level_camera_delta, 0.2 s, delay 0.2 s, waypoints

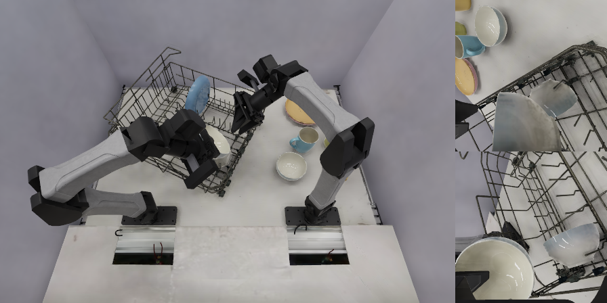R 34 596 411, -75 64 -18, 56 75 36, 45. L -74 595 357, 50 83 25, -73 56 -40, 57. Camera 855, 0 87 49, 100 0 0

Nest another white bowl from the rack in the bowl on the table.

R491507494496499501499 L497491501504500498490
